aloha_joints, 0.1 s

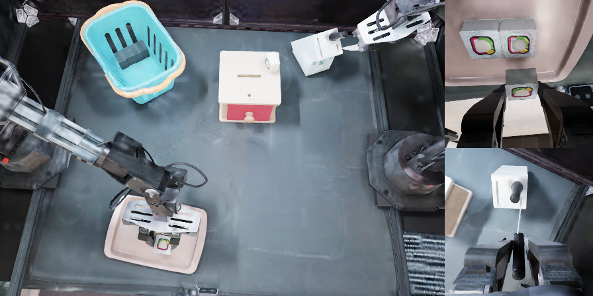R joints -56 -30 35 -1 65 10, 222 -315 207, 29 16 -94, 44 -90 -1, 12. L joints -19 17 16 -25 54 -90, -214 106 55, -34 3 -94, -11 -99 0, 35. Camera -283 -21 827, 36 1 -93, 6 -100 1
[-0.333, 0.291, 0.275, -0.429, 0.950, -1.566, 0.54, -0.975, -0.519, 0.604, -0.026, 1.136, 0.181, 0.19]

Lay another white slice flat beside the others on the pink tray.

[-0.334, 0.294, 0.273, -0.433, 0.955, -1.561, 0.00, -0.975, -0.519, 0.604, -0.026, 1.135, 0.180, 0.00]
